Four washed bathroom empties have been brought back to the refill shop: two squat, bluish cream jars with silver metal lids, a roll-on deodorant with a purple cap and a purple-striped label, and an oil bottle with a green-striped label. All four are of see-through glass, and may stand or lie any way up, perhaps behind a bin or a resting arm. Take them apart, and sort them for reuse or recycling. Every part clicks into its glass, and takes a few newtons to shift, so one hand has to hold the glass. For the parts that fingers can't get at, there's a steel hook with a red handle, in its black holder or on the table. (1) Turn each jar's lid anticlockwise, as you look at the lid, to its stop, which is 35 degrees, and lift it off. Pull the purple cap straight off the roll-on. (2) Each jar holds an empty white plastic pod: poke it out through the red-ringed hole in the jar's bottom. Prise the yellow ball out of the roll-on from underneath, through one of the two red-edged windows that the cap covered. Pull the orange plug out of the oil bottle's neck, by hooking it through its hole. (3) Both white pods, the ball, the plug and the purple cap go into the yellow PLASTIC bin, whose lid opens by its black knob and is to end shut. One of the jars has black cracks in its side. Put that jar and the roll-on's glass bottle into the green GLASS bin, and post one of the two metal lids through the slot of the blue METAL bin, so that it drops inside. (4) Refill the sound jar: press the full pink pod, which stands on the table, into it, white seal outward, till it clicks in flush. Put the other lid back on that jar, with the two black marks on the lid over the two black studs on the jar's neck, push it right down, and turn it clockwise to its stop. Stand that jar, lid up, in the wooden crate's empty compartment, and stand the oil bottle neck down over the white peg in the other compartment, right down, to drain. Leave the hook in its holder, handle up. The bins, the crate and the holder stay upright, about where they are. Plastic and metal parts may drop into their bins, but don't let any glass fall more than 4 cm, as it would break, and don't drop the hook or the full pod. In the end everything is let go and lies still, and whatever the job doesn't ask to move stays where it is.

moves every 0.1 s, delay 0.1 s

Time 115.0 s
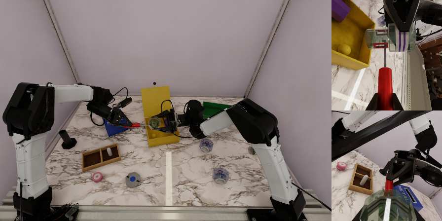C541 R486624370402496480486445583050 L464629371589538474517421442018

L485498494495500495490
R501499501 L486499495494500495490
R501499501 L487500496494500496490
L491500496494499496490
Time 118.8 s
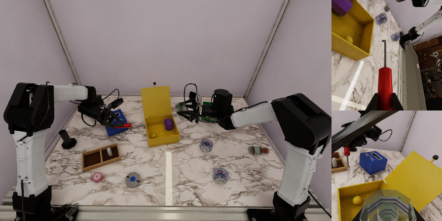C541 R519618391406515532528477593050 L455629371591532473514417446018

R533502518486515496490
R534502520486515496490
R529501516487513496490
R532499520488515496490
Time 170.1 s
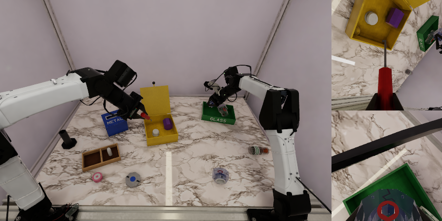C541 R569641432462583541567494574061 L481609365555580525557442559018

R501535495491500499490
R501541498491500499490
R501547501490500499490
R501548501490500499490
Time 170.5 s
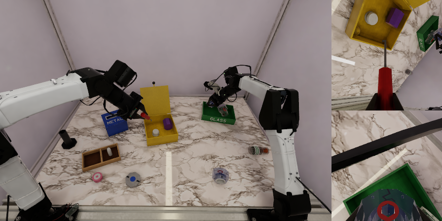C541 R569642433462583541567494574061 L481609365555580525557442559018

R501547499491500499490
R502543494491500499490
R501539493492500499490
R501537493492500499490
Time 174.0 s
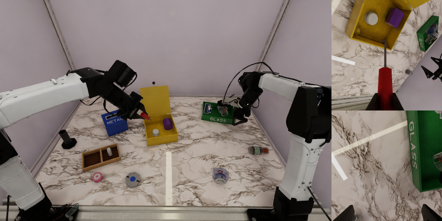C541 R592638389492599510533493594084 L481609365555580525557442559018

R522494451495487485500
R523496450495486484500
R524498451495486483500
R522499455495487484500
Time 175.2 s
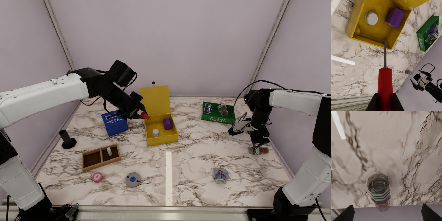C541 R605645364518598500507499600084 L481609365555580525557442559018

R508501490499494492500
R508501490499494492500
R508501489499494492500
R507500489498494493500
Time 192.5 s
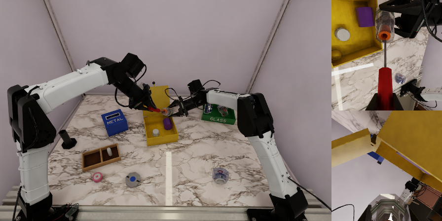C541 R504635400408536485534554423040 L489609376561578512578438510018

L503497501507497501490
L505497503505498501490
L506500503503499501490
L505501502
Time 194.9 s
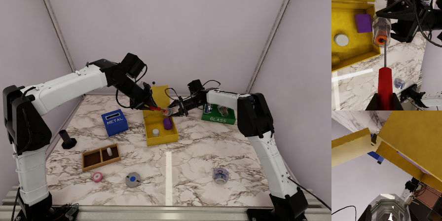C541 R504634400408536485534554423040 L492607377562577516577436508018

L494504495496503501490
L494504495497503501490
L495503496497502501490
L495503497498502501490
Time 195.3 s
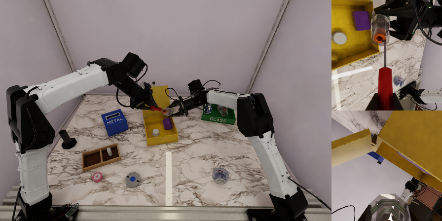C541 R504634400408536485534554423040 L491607376562577513577437508018

L496502499
L498501500
hold
hold
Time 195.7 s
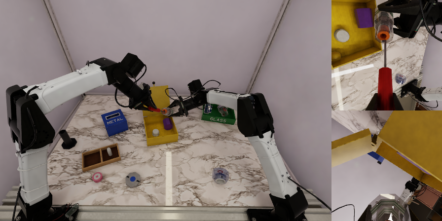C541 R504634400408536485534554423040 L490608376562578511578437508018

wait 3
L501499500503497500490
L502498500505494500490
L502499500505494500490
L500498499504495500490
L499495499504496500490
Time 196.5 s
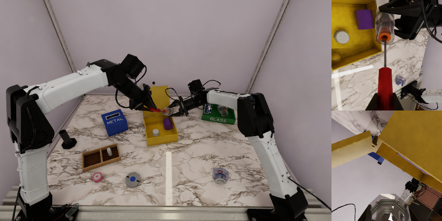C541 R504635400408536485534554423040 L490609376562577513577437509018

L499495499504496501490
L499495499504496501490
L499495499504496501490
L498495500504497500490
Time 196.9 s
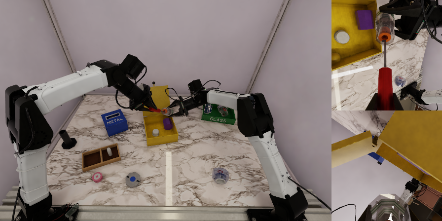C541 R504635400408536485534554423040 L490609376561578515578438510018

L499495501503498500490
L500496500
L501496499
L501498498
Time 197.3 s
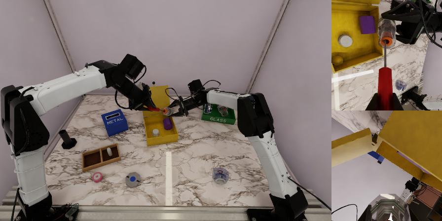C541 R504634400408536485534554423040 L489608377560578519578438510018

L501498498
L501498498
L501498498
L501498498
L501498498
L501498498
L501499498
L501499498
L501499498
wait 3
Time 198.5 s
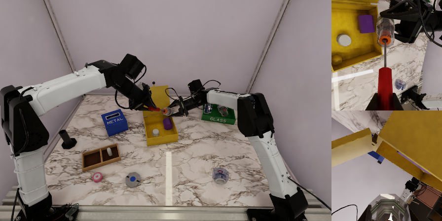C541 R504634400408536485534554423040 L490608376560578518577437510018

hold
L499499500497502500490
L499498501494504499490
L499498501495504500490
L501504502495503501490
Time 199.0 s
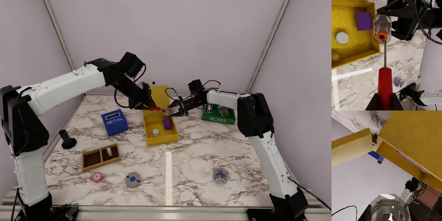C541 R504634400408536485534554423040 L491603375564575516575435508018

L498517504495501503490
L497523505494500504490
L497522506495500504490
L497522507496500504490
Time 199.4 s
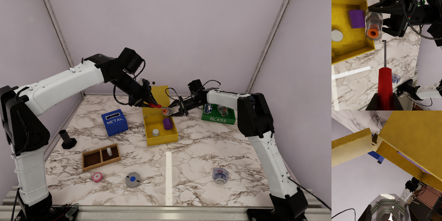C541 R504634400408536485534554423040 L491602374564575514575434507018

L497519507496500504490
L497512506498500502490
L498503503
L500495500
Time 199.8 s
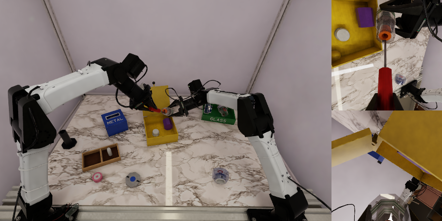C541 R504634400408536485534554423040 L490609376561578511578438510018

L501494499
L501494499
L501494499
L500495499
L500495499
L500495499
L500495500
L500495500
L500495500
L500496500
L500496500
hold
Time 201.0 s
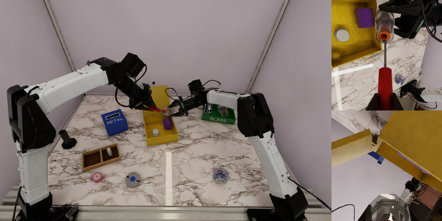C541 R504634400408536485534554423040 L490607376562578512577437509018

hold
L501502500
L501502500
L501502500
L500502500
L501503498502498501490
L501504497504496502490
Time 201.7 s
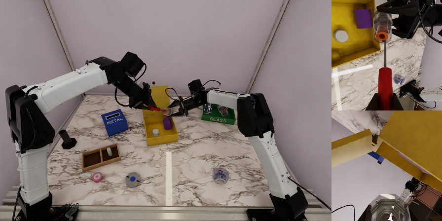C541 R504634400408536485534554423040 L490607376562577512577437509018

L500504497504496502490
L499503499503495502490
L501502500502496502490
L500504501501497502490
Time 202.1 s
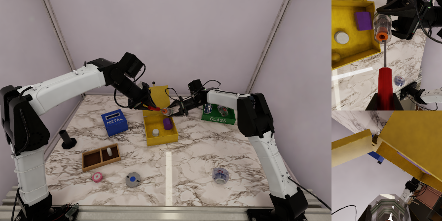C541 R504634400408536485534554423040 L490606376562576516576436508018

L499506500500497503490
L499507500499497503490
L499506499499498502490
L500505499
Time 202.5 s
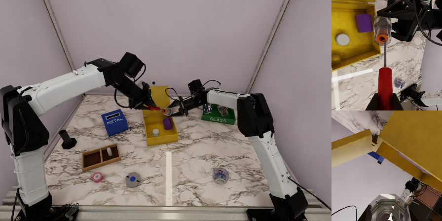C541 R504634400408536485534554423040 L490607376561577518577437509018

L499504499
hold
hold
hold
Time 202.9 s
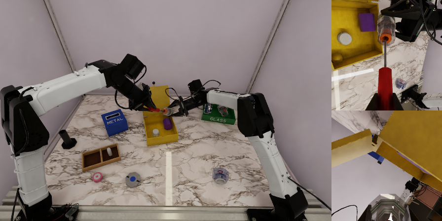C541 R504634400408536485534554423040 L490608376560578518578438510018

hold
hold
hold
hold
R500501500
R499501501501500499490
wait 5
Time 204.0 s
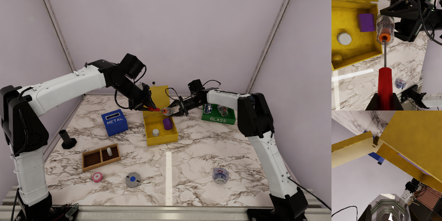C541 R504634401408536485534554423040 L490608376560578518578438510018

hold
R501503499
R501504499
R501504499
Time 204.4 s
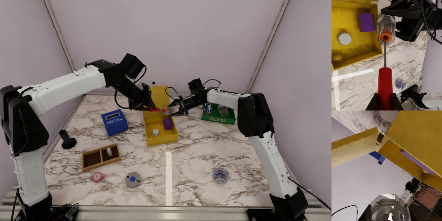C541 R504634401408536486534555424040 L490608376560578518578438510018

R500504499
R500503499
R500503499
R500503500
R500503500
R500503500
R500503500
R500503500
R500503500
R500503500
R500503500
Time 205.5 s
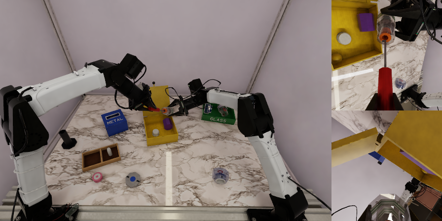C541 R504634401408537485534555424040 L490608376560578517577438510018

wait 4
R499498498
R498496497
R497495496
R496493494
R495492493
R494490491
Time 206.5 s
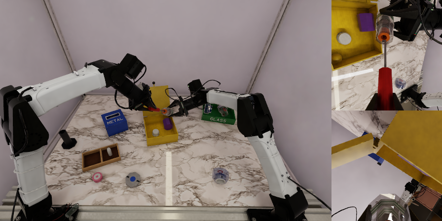C541 R504636400408537485534554423040 L490608376560578517577438510018

R494486491
R494482491
R495478494502501502490
R496474496504501503490
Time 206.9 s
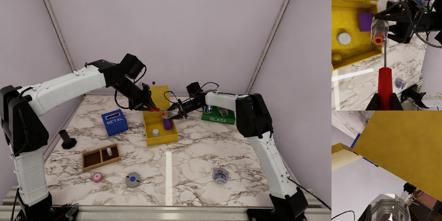C541 R503639398409538483536550421040 L490608376560578517577438510018

R497471498505501503490
R497470498505500503490
R497469499505500503490
R497469499505500503490
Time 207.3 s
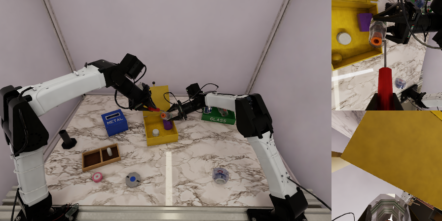C541 R503639398409538484535550421040 L490608376560578517577438510018

R497470499505500503490
R498475499504500503490
R497483497502499503490
R497489496501498503490 L501505502
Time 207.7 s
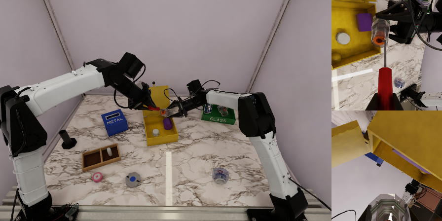C541 R502633398409539487534554423040 L490606375561577518577436509018

R498496497500498502490 L501506502
R498498496499498503490 L501507502
R498498496499498503490 L501507502
R498498496499498502490 L501507502
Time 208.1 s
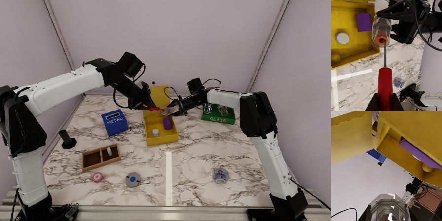C541 R502633398408538487533554423040 L490606375562577518577436509018

R499498497 L501506502
R499498497 L501506503
R499498497 L501506502
R501501499 L501506502
R503502502 L500506502
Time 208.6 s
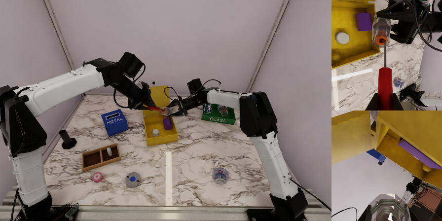C541 R502633398408538487533554422040 L490606375562577518577436509018

R504504503 L500505502
R504503504 L500505502
R504504507 L500504502
R504505508 L499503501
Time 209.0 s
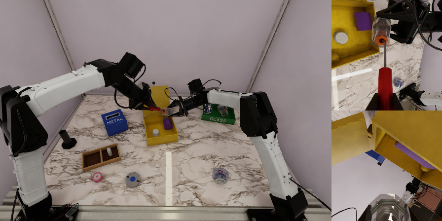C541 R504633398409539487534553422040 L491606375562576517576436509018

R503506510 L497503501
R502508510 L497503500
R501511508 L497503500
R504519509 L495500494
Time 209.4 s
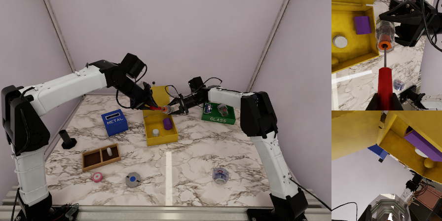C541 R503629398408535485534556424040 L491607378562576520576436508018

R506523511498502498490 L494499492497500502490
R507526512498503497490 L496498492
R506526513499503497490 L496497492
R506524513499503497490 L496497494
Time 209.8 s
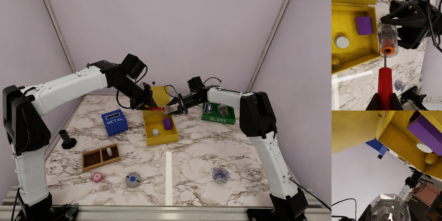C541 R502630397408534482535555424040 L490609377560578518578438510018

R507520513500504496490 L497496495
R507513512501504497490 L499494497
R507507510502504497490 L502492500
R505502508502503498490 L502491501502500497490
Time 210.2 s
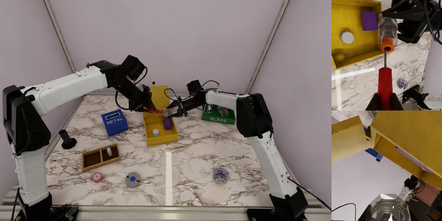C541 R503635399408535483534554423040 L489610376558579516579440511018

R503501505502503498490 L502491501502500497490
R501499502 L502492501502500498490
L502492500502500498490
R497499496 L504490503504501497490
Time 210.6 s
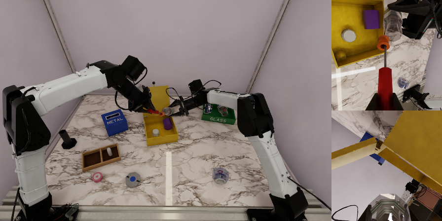C541 R505635402408536487533556424040 L489610375557581515580441513018

R496499493 L505489505505501496490
R496499493 L505490505505501496490
R497499494 L505491505504501496490
R498499495 L504494504503501497490
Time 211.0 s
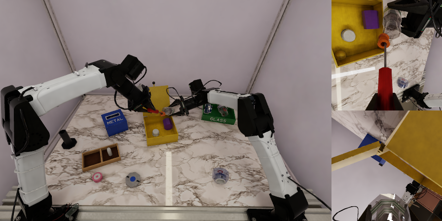C541 R505635402408537487533556424040 L489608375559579517579439511018

R498498495 L503498503
R498497496 L502501501
R498495497 L501502500
R499494498 L501502500
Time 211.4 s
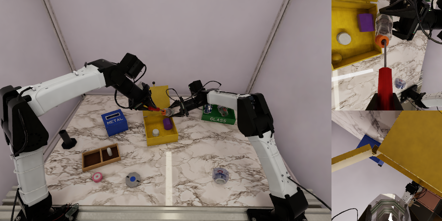C541 R504636401408537486533554423040 L490607376561577518577437510018

R500495499 L500503500
R501495500 L499503499
R501496500 L499503499
L500503499
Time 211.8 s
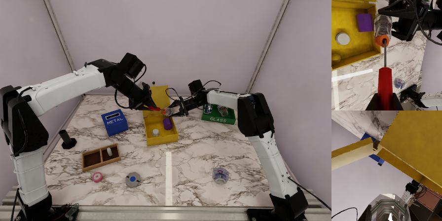C541 R504635401408537486533555423040 L490607376561577518577437509018

L500503499
L499503500
L499503500
L499503500
L501504500
L502506500
L502506501
L501505501
L501505501
L501505501
L501505501
L501505501
L501505501
L501505501
L501505501
L501505501
L501505501
L501504501
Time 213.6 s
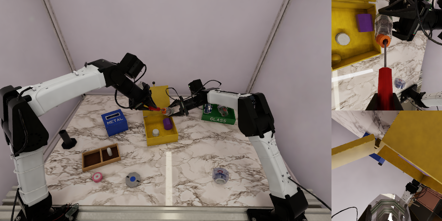C541 R504635401408537486533555423040 L490607376561577518577437509018

L501503501
hold
hold
hold
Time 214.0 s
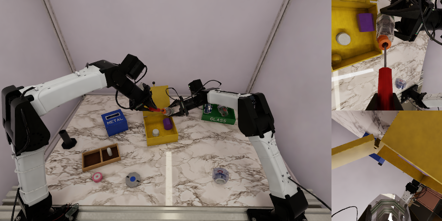C541 R504635401408537486533555423040 L490608376561578517578438509018

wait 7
R500500501
R499500502
hold
R499499502
R499499502
R499499503
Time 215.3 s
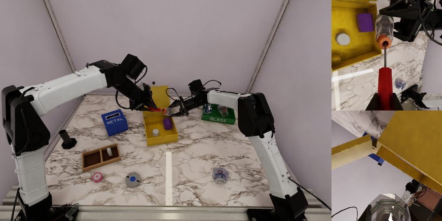C541 R504635401408537486533554423040 L490608376561578517578438509018

R499499503
R499499503
R499499502
R499501501
R499503501
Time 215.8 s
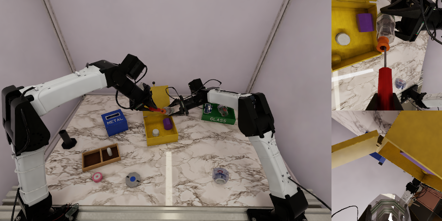C541 R504634401408537487533555423040 L491608376561578517577438509018

R499503501
R500503500
R500505500
R500507499
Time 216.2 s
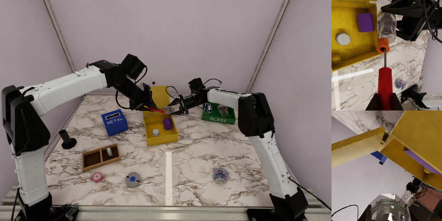C541 R504633401408536487533556424040 L491608376561578517577438509018

R500507499
R500506499
R500506499
R500506499
R501505500
R501503500
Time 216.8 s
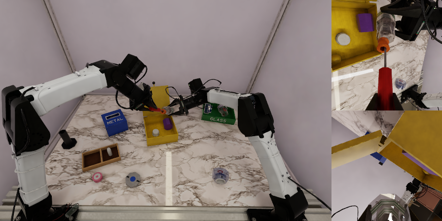C541 R504634401408537487533555423040 L490608376560578517578438509018

R501502499
hold
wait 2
L496498494
L492497488
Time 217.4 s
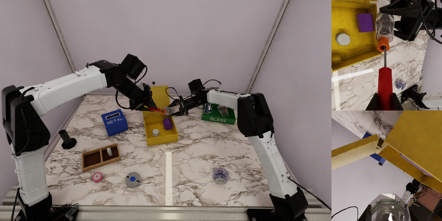C541 R504635401408537486533554423040 L490608376560578517578438509018

L488496484
R499498500 L487488482
R499497501 L489479484503500497490
R499496501 L493478489504500496490
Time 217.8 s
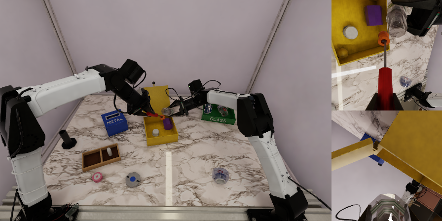C541 R504635401408537486533554423040 L487611371559580515579440511018

R500497501 L495482491503500497490
R500497501 L495487491502500498490
R500497501 L494489490
R499497501 L493488489
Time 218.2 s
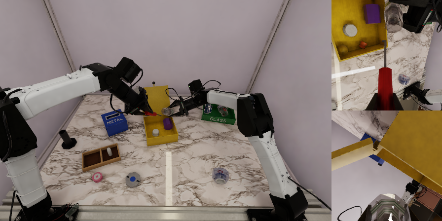C541 R504635401408537486533554423040 L486610370559579515579439511018

R499497500 L492485489502500498490
R499497501 L494485491503500497490
R500497501 L495487493502500498490
R500497501 L497489495
